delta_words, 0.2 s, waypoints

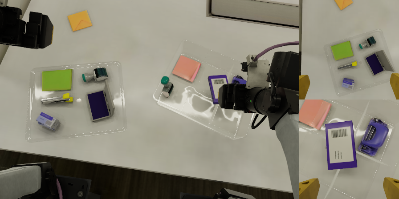R 271 565 272, -2 86 51, 100 2 0, 73. L -241 390 320, 7 87 49, 99 -1 -14, 94. Camera 707, 5 91 41, 100 -5 0

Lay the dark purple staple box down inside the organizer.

R left 8 down 15 away 16 tipaway 5 ccw 3 close 1
